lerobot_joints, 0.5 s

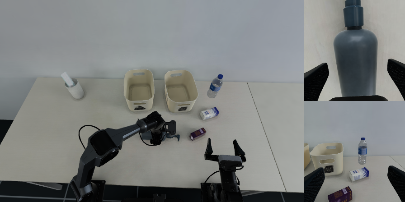R joints -3 1 2 0 4 -1, 189 -307 225, 100 -6 -3, -6 -100 2, 105. L joints -51 120 -86 5 55 47, 292 -18 67, 13 0 -99, -99 8 -13, 94. Camera -81 -6 952, 56 2 -83, 2 -100 -1
{"right_j1.pos": -2.7, "right_j2.pos": 1.1, "right_j3.pos": 1.7, "right_j4.pos": 0.4, "right_j5.pos": 4.2, "right_j6.pos": -1.1, "right_grip.pos": 99, "left_j1.pos": -50.7, "left_j2.pos": 119.6, "left_j3.pos": -86.3, "left_j4.pos": 5.5, "left_j5.pos": 55.2, "left_j6.pos": 47.2, "left_grip.pos": 89}

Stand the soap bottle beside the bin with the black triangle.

{"right_j1.pos": -2.7, "right_j2.pos": 1.1, "right_j3.pos": 1.7, "right_j4.pos": 0.4, "right_j5.pos": 4.2, "right_j6.pos": -1.1, "right_grip.pos": 99, "left_j1.pos": -50.6, "left_j2.pos": 122.6, "left_j3.pos": -84.6, "left_j4.pos": 6.2, "left_j5.pos": 50.3, "left_j6.pos": 46.8, "left_grip.pos": 89}
